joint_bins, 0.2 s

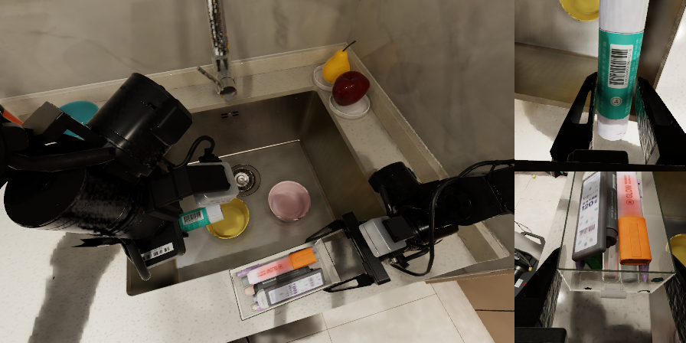R joints 19 115 -67 16 61 -92, 286 -72 28, -29 89 -35, 95 31 0, 70. L joints -42 94 -81 41 20 37, 328 144 107, 17 -12 -98, -93 -35 -12, 27. Camera 228 33 429, 50 0 -87, 0 -100 0

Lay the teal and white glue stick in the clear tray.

128 128 128 128 128 128 171 96 156 95 149 141 96 56
